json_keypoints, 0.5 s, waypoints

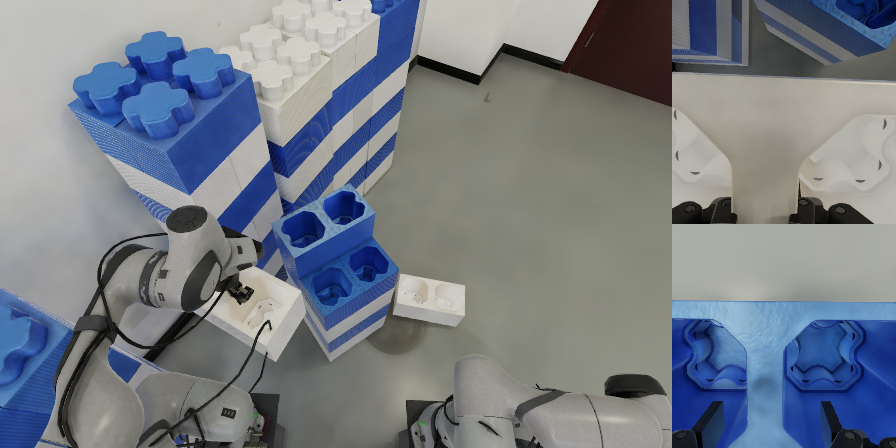R -5 -654 240, -2 0 -100, -89 46 2, 70. L 249 265 896, 0 0 -100, -42 -91 0, 28. Camera -87 -13 1752, 55 3 -83, 4 -100 -1
{"right": {"points": [-2.4, -653.2, 359.5, 35.2, -674.0, 238.8, -44.5, -633.1, 240.2]}, "left": {"points": [249.4, 265.1, 1015.9, 238.9, 242.8, 896.1, 258.9, 286.6, 895.8]}}

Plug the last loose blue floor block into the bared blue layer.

{"right": {"points": [3.9, -656.0, 354.1, 44.3, -675.4, 234.1, -35.6, -634.5, 234.1]}, "left": {"points": [249.4, 265.2, 1016.0, 244.7, 255.7, 896.1, 253.0, 274.1, 896.0]}}
